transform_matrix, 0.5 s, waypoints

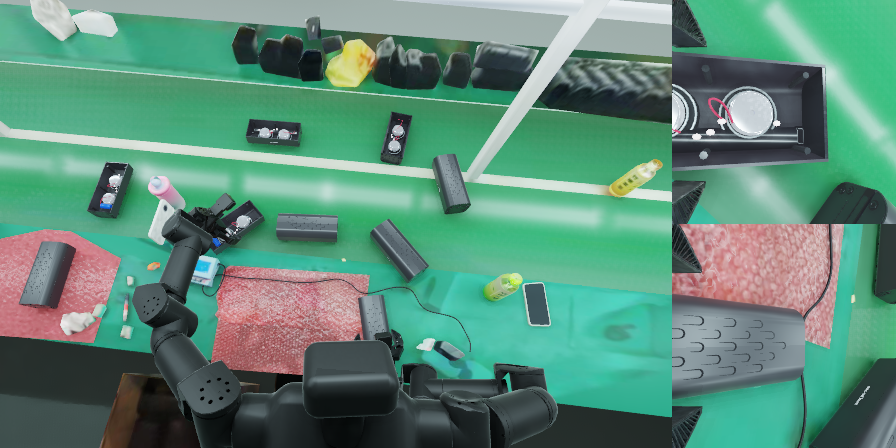R 235 -113 19, 69 12 -72, 17 -98 0, 108. L 579 427 39, 31 -23 -92, -73 -68 -7, 108. Camera 79 12 1280, 39 2 -92, 5 -100 0
right matrix: 0.707 0.173 0.685 0.235 0.122 -0.985 0.123 -0.113 0.696 -0.004 -0.718 0.019; gripper: 0.108
left matrix: 0.612 -0.725 0.315 0.579 -0.690 -0.684 -0.234 0.427 0.385 -0.074 -0.920 0.039; gripper: 0.108

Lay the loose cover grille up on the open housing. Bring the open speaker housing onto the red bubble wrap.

right matrix: 0.708 0.171 0.685 0.237 0.120 -0.985 0.123 -0.112 0.696 -0.005 -0.718 0.008
left matrix: 0.612 -0.725 0.317 0.582 -0.691 -0.685 -0.230 0.426 0.384 -0.078 -0.920 0.025
